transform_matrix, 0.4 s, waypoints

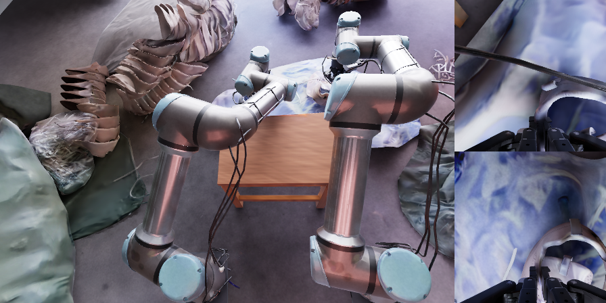R 794 -313 116, -12 0 -99, -23 97 3, 9. L 735 55 89, -8 13 -99, 89 46 -1, 11. Camera 2 3 1145, 43 17 -89, -1 -98 -19
right matrix: -0.967 -0.226 -0.120 0.794 -0.228 0.974 0.004 -0.313 0.116 0.031 -0.993 0.116; gripper: 0.009
left matrix: -0.458 0.885 -0.080 0.735 0.876 0.465 0.131 0.055 0.154 -0.010 -0.988 0.089; gripper: 0.011

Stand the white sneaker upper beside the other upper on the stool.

right matrix: -0.967 -0.226 -0.119 0.794 -0.228 0.974 0.004 -0.316 0.115 0.031 -0.993 0.181; gripper: 0.000
left matrix: -0.458 0.885 -0.081 0.736 0.876 0.465 0.132 0.057 0.154 -0.010 -0.988 0.154; gripper: 0.000
